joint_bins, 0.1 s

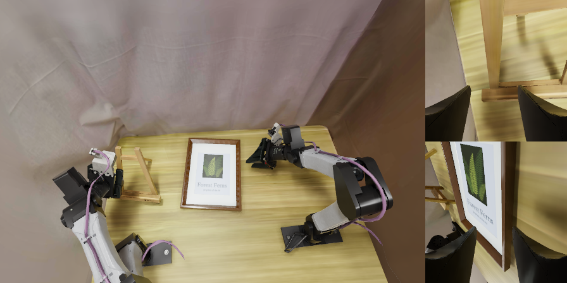R joints 7 90 39 -3 -42 41, 290 -139 71, 35 72 -59, -14 -58 -80, 42. L joints 32 49 43 -40 31 39, 237 377 166, 77 -13 -62, -27 -95 -14, 56. Camera -93 43 917, 51 -3 -86, -11 -99 -3

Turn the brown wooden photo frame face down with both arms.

128 127 128 128 128 128 123 128 128 128 128 128 128 162
